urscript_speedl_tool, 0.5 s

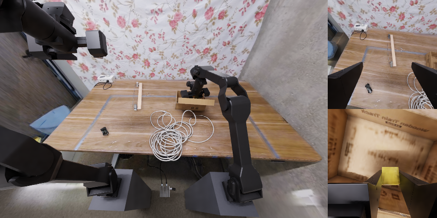R 199 486 549, -3 98 19, 99 0 17, 20. L -265 127 372, -8 67 73, 99 0 11, 85. Camera 543, -1 72 69, 100 1 0

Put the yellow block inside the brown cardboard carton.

speedl(in_tool([-0.007, -0.002, 0.046, -0.01, -0.04, 0.01]), a=5) # right
rq_move(122) # right
speedl(in_tool([0.000, 0.000, 0.000, 0.00, 0.00, 0.00]), a=5) # left
rq_move(0) # left
